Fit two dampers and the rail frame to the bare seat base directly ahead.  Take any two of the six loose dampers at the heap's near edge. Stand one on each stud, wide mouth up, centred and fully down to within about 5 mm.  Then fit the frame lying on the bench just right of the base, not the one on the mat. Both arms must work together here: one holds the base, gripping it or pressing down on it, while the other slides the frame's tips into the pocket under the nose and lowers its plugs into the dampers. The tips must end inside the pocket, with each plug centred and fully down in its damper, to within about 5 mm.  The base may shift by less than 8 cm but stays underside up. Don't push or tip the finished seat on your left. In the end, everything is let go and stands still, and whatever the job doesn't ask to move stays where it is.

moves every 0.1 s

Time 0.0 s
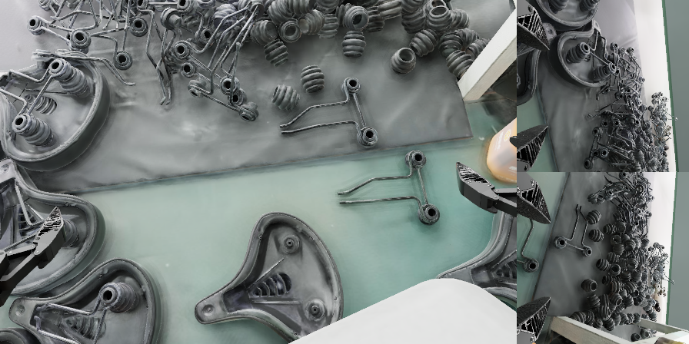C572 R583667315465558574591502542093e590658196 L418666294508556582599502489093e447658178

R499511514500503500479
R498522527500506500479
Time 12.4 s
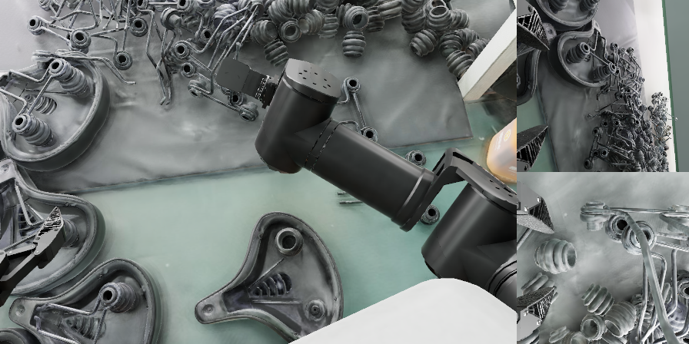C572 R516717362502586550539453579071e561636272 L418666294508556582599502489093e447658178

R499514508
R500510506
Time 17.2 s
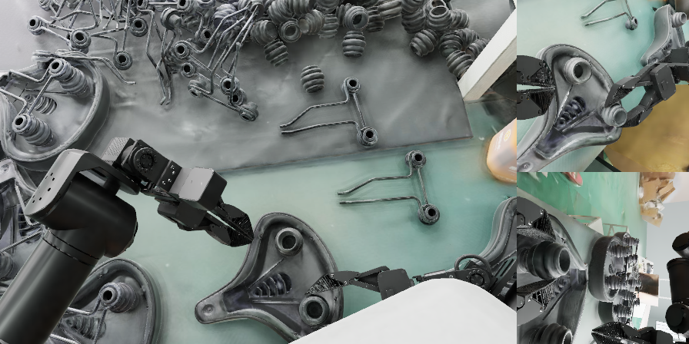C572 R521707255405527484483497598050e627640216 L499699284564571470457500410000e421647225

R501508499
R500505499
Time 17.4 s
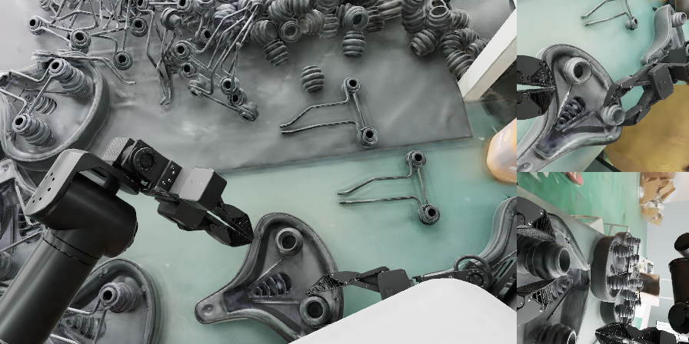C572 R522708255405527484483497598050e626641216 L499699284564571470457500410000e421647225

R500502499
hold
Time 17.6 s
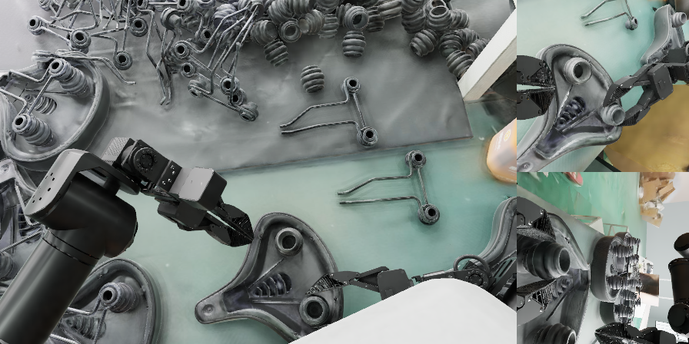C572 R522708255405527484483497598050e626641216 L499699284564571470457500410000e421647225

hold
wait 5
R500501499500500500517
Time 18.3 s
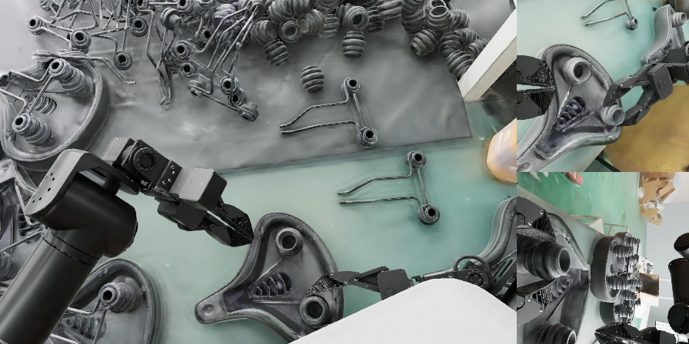C572 R522708255405527484483497598050e626641216 L499699284564571470457500410000e421647225

R500501499500500500517
R500501500500500500515
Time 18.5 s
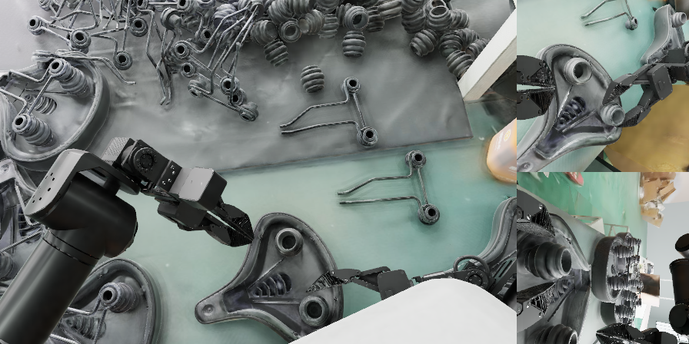C572 R522708255405527484482497598062e626641216 L499699284564571470457500410000e421647225

R499499501500500500507
hold
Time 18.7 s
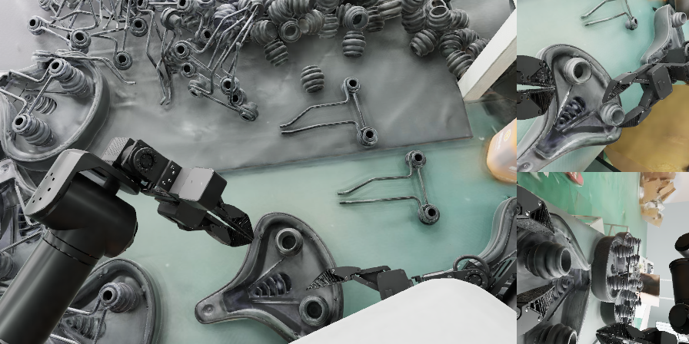C572 R522708255405527484483497598066e626641216 L499699284564571470457500410000e421647225

hold
hold
